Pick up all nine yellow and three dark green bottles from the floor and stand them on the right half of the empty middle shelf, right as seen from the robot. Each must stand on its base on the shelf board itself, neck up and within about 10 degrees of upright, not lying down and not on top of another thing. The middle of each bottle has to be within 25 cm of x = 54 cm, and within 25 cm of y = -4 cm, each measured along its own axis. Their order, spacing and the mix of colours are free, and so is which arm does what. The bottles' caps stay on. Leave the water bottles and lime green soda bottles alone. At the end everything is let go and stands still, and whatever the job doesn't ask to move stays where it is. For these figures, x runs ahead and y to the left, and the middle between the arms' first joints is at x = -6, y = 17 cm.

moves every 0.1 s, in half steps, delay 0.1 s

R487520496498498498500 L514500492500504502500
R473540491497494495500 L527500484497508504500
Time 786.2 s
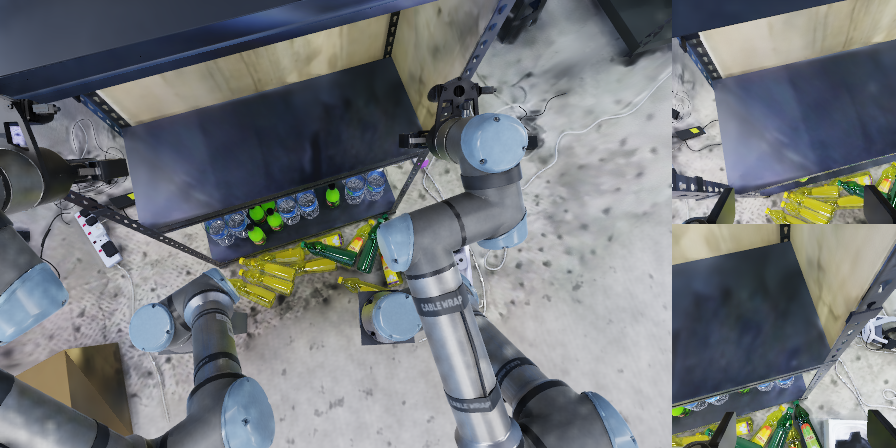C575 R554672343498587550600500504088 L404636310495587549600501507087

R452572484493490493500 L549502472497514506500
R435596479490486490500 L565502462495520505500
R416624471488482488500 L584504447495526507500
R400646467486478485500 L601504434495532507500
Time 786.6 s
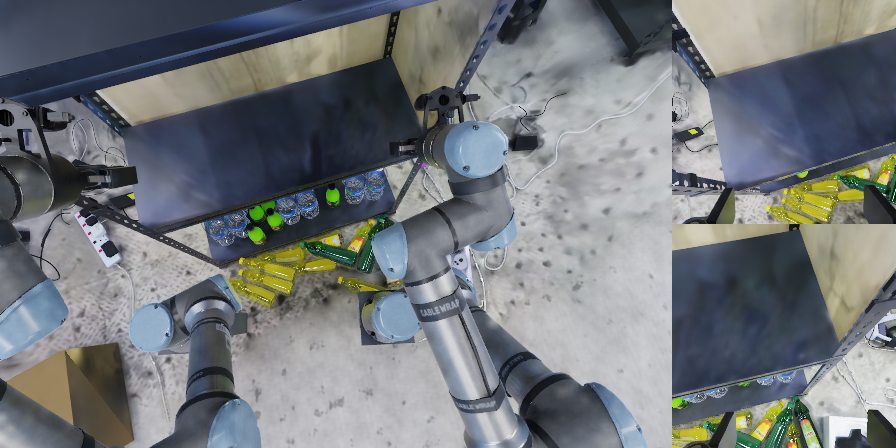C575 R549679341498588548600498508088 L409636307496587549600503501087

R391662461485476483500 L614504416497538508500
R383674458485476481500 L620504403499544506500
R382678455483474481500 L625504387501550504500
R380682453485474481500 L624504377502554500500
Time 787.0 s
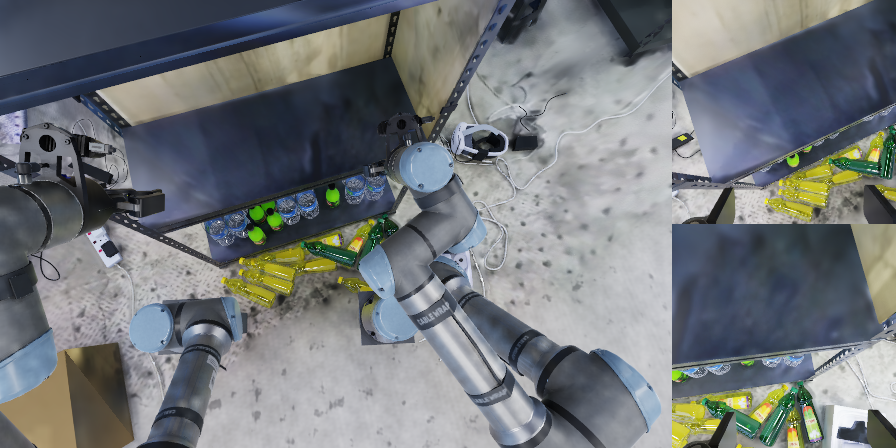C575 R536698337500591542598492518088 L422637297501588547599506486087

R379682451485474481500 L621504362505558497500
R379682451487474482500 L618504354505562493500
R379682449487474480500 L612504343508566489500
R379682447487474480500 L606502333509568485500
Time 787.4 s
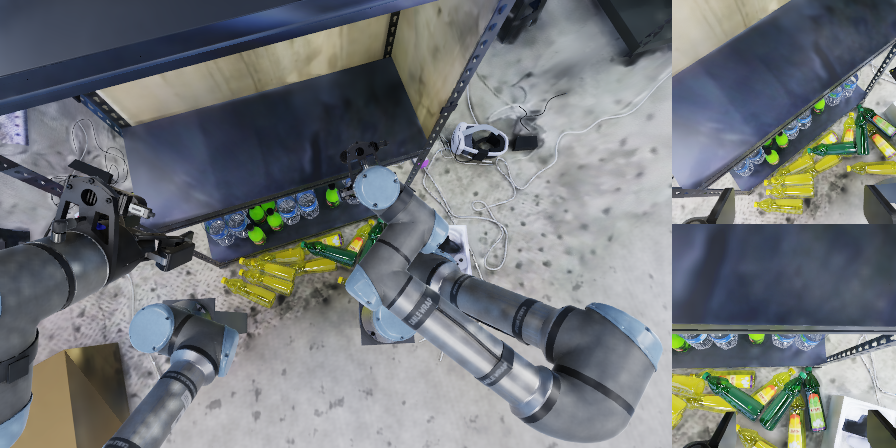C575 R521720331503593536595486529088 L437637282513587547593506463087

R380682445487474480500 L596502328509572481500
R380680443489474480500 L589500324510572479500
R383680439489474482500 L577500324510574477500
R383680437489472482500 L568500325510574475500
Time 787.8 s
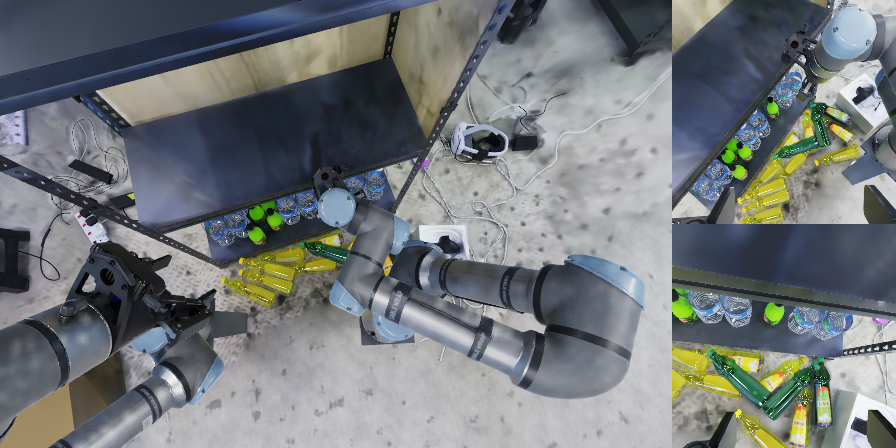C575 R506742325507595532590480540088 L449638262532584544579502438087

R383680435491472482500 L560498326509574471500
R385682436491472482500 L554498327507572471500
R385682436491472482500 L547498330507572469500
R387682436491472482500 L543498331507570469500
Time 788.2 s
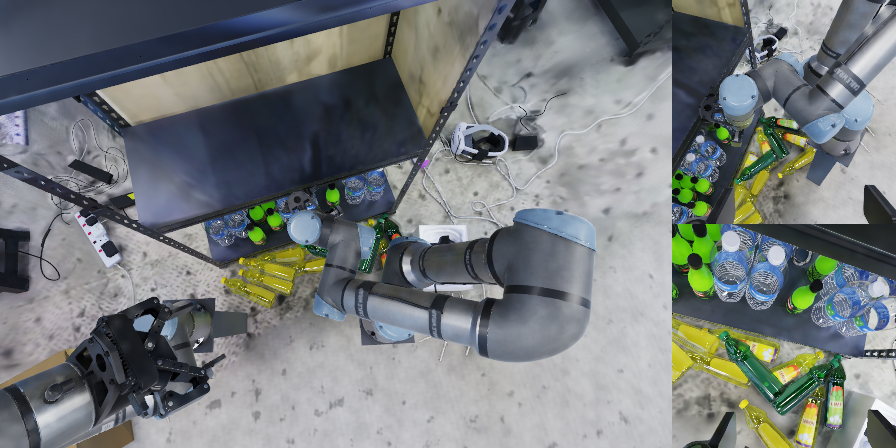C575 R492763318510595529583476551088 L457637241553578534556498417087

R389680438491472484500 L535498342507566471500
R388680440491472484500 L529498353505562472500
R388682444490472486500 L524498374504552476500
R385682448488470486500 L519498392504546478500
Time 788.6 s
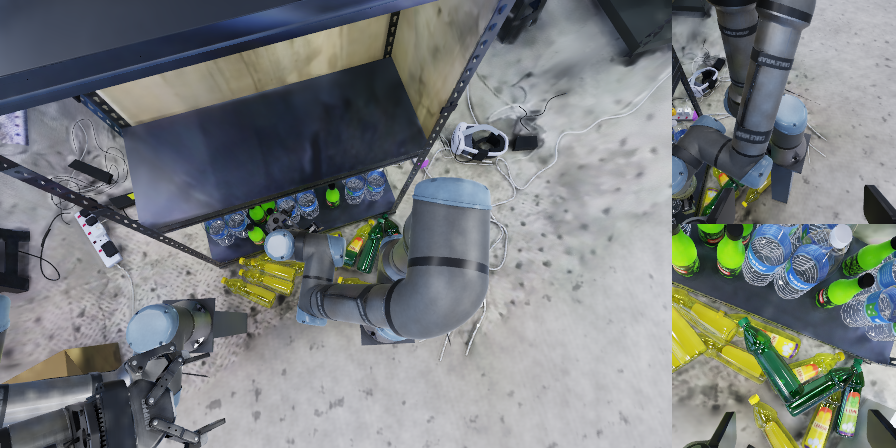C575 R478785311514595527574472561088 L462637222570569519531495405087

R382686453488470486500 L513500423503532484500
R381688459486470485500 L508500451502520490500
R382690466486470487500 L505500472501512494500
R381692470484472487500 L502500486500506498500
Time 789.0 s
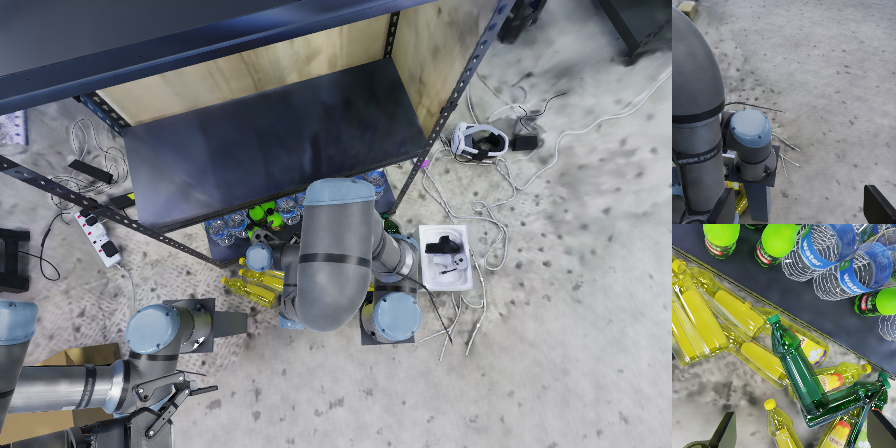C575 R463806305516596524564471571088 L464637212577564508516494401087

R381692472484472487500 L501500494
R380692475484472489500
R382694478482470489500
R382694480482470489500
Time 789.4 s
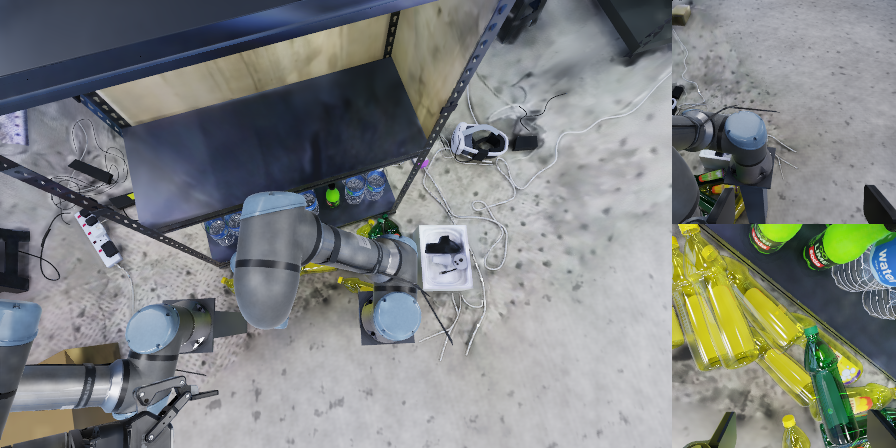C575 R449829302519596520554473580088 L464637211577563507514494401087

R383692482482470489500
R383690484482472489500
R393678486483474491500
R401666487485476491500
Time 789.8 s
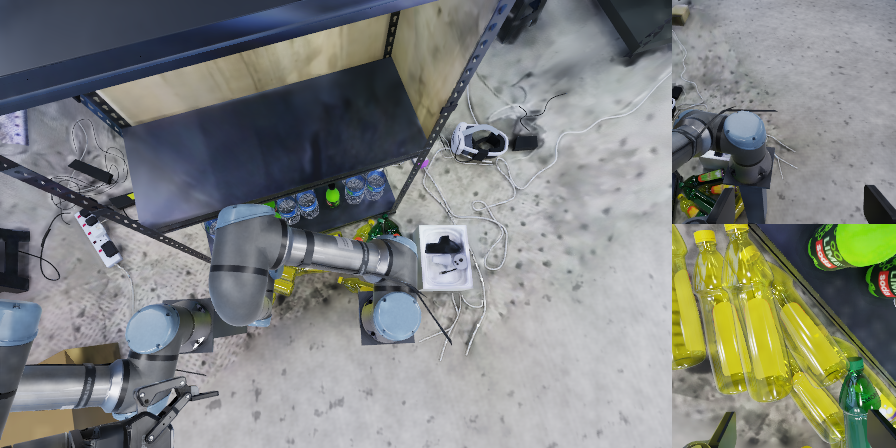C575 R434851300521597515542477588088 L464637211577563507513494401087

R417644490487478494500
R428624492489482494500
R452586494491486494500
R470556497494492497500
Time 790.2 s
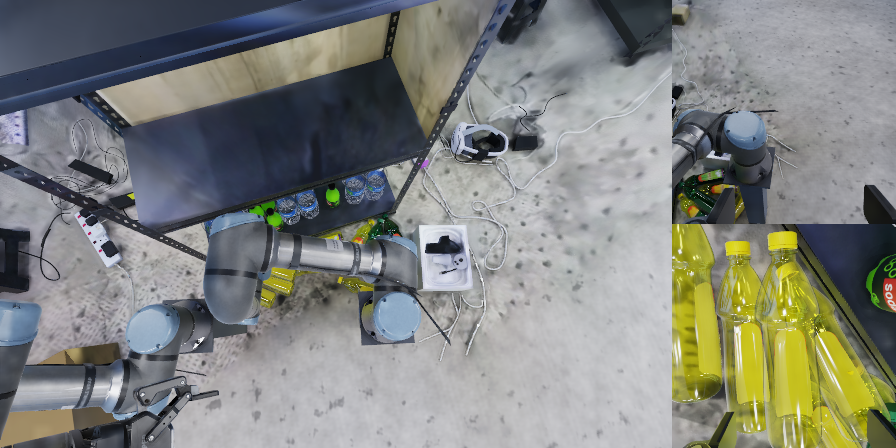C575 R423869298523597511534481592088 L464637211577563507513494401087

R486532500496496497500
R494516499
R498508500
R500504500
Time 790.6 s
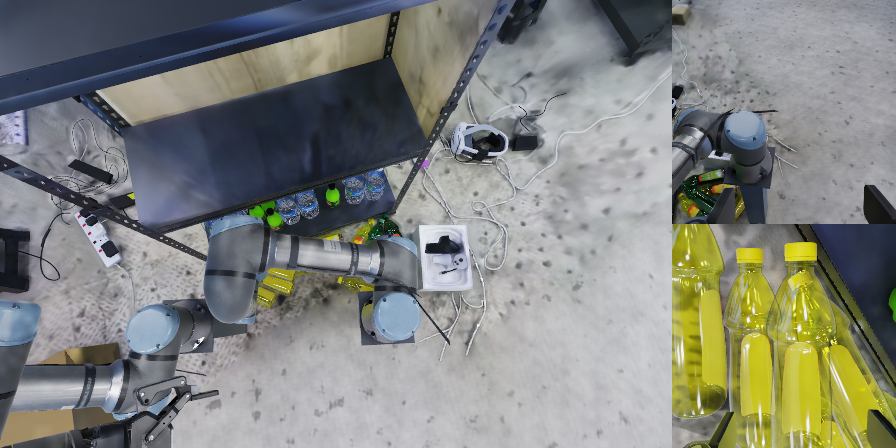C575 R420874298523597510531483594088 L464637211577563507514494401087

hold
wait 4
R505516505
R509534508500498498500
R512548512
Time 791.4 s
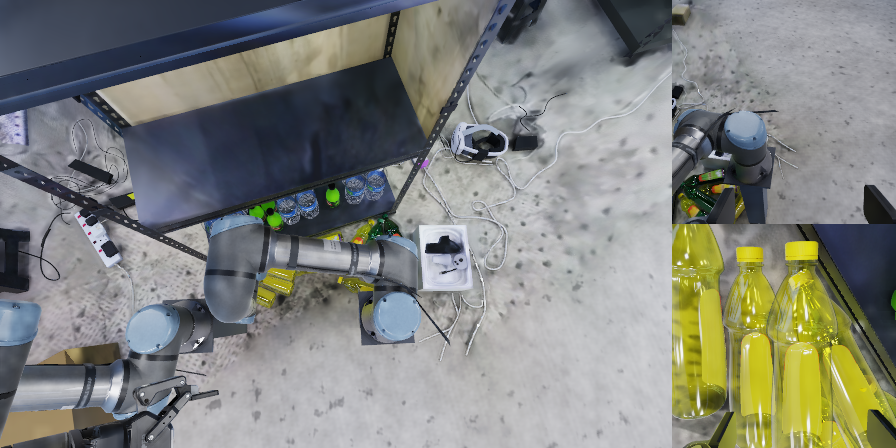C575 R421875298524597510531483594088 L464637211577563507514494401087

R511556516498496498500
R513560516
R513560516499496496500
R514558515
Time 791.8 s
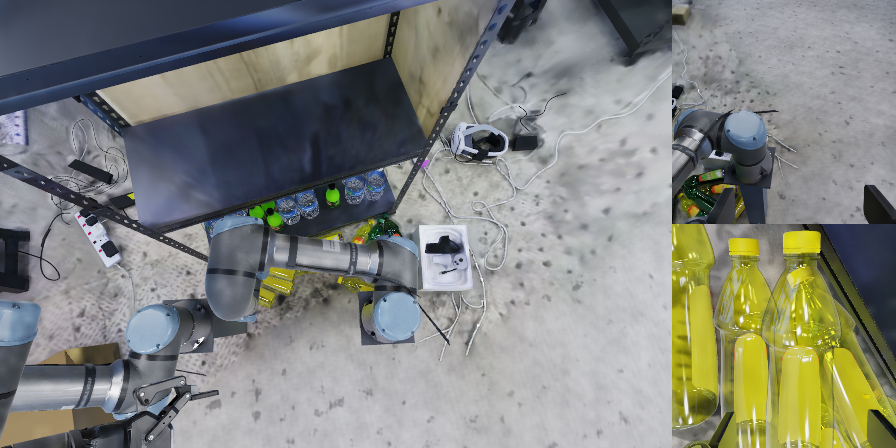C575 R422881300525596510530483594088 L464637211577563507514494401087

R514556513
R514554511
R513552508
R511550508
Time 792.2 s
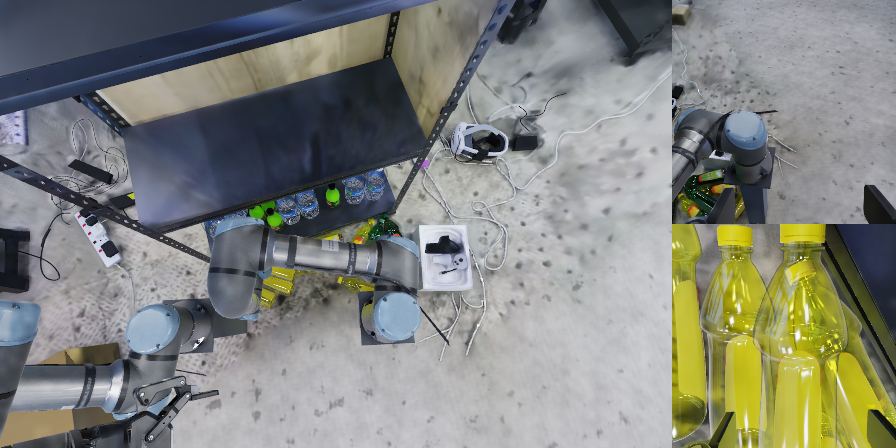C575 R424888301526596510528483594088 L464637211577563507514494401087

R511548508
R509544506
R509542506
R509540506
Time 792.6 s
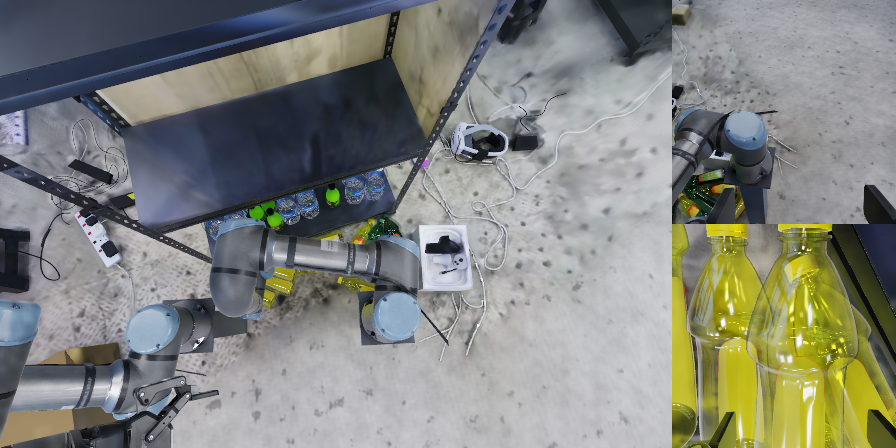C575 R426894302526596510528483594088 L464637211577563507514494401087

R509536506
R508534503
R508532503
R504524503
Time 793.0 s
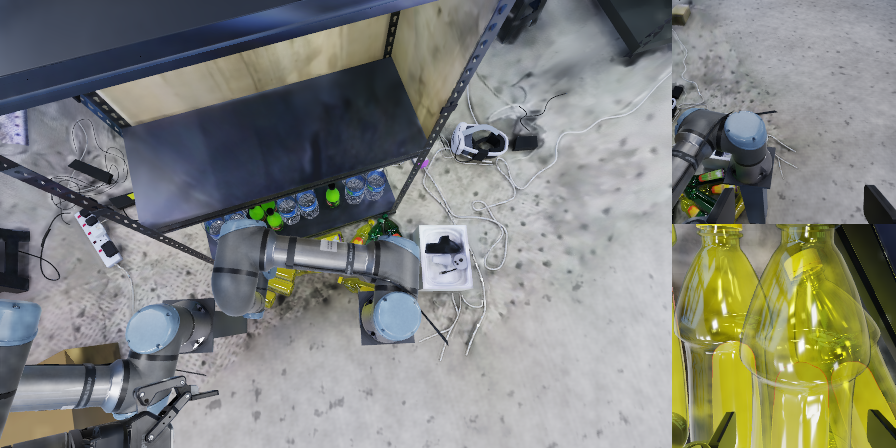C575 R427899303526596510528483594088 L464637211577563507514494401087

R502516502
R500508502500500500460
R500504502500500500460
R500502502500500500460
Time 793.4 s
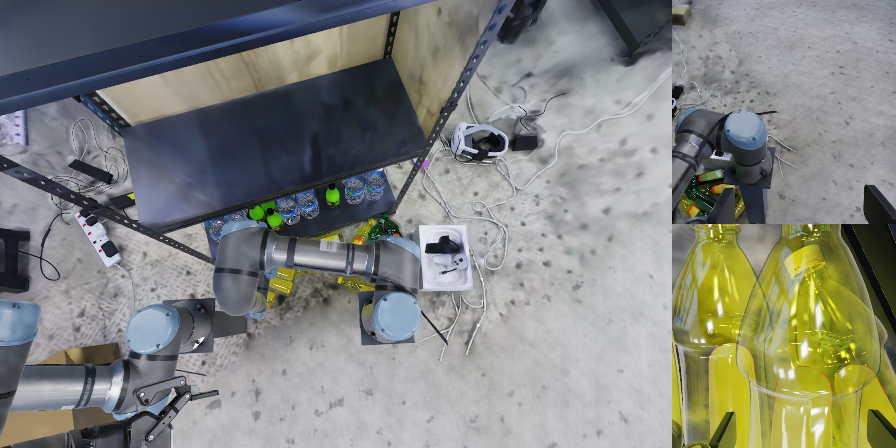C575 R427901303526596510528483594088 L464637211577563507514494401087

hold
R500500500500500500460
R500500500500500500460
R500500500500500500460
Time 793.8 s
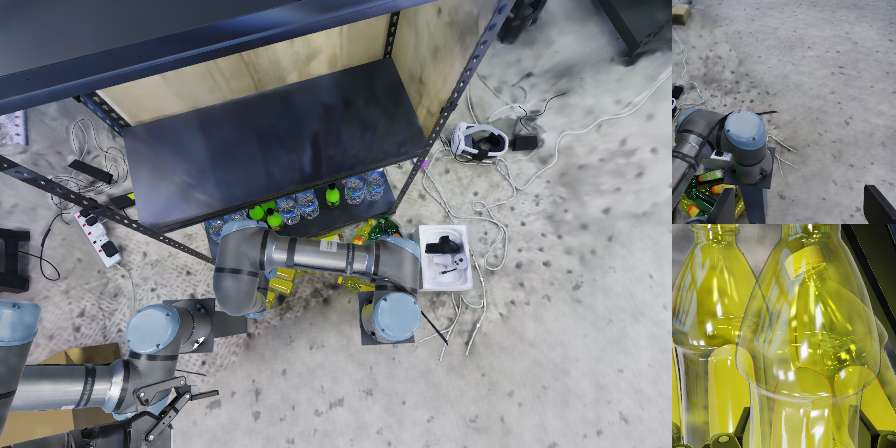C575 R427901303526596510528483594067 L464637211577563507514494401087

R500500500500500500460
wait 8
R501482496
R501464494
R500432488
R495404483
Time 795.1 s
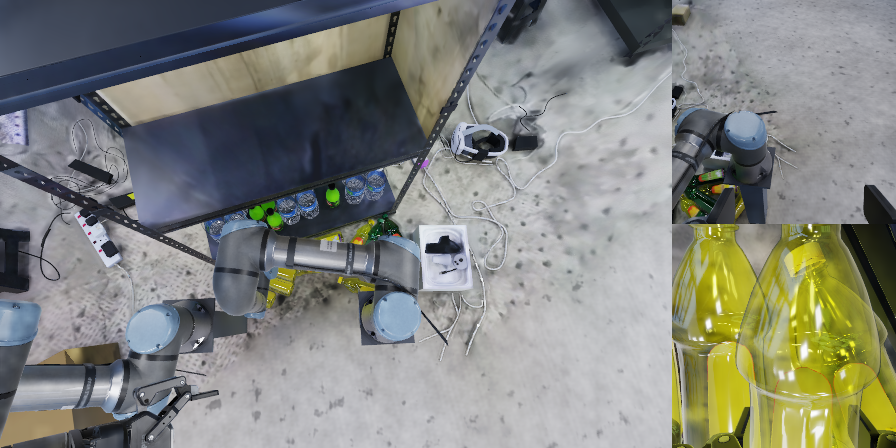C575 R428900303527596510528483594067 L464637211577563507514494401087

R499372480502500502490
R508348477503502505490
R524322480505504507490
R536304482507506509490
